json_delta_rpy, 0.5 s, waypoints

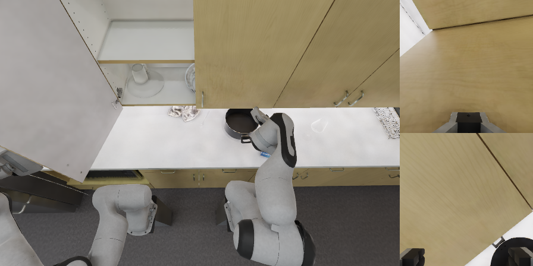R 395 -377 424, 96 10 -25, -9 -74 -66, 78. L 131 541 570, 56 -80 -22, 9 -21 97, 0. Camera -160 -46 1230, 48 -1 -88, -1 -100 1

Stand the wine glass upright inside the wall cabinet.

{"right": {"position": {"x": -25.2, "y": -187.3, "z": -83.6}, "rotation": {"roll": -21.4, "pitch": 5.3, "yaw": -18.1}}, "left": {"position": {"x": -0.2, "y": -0.1, "z": -0.1}, "rotation": {"roll": -0.1, "pitch": 0.1, "yaw": 0.0}}}
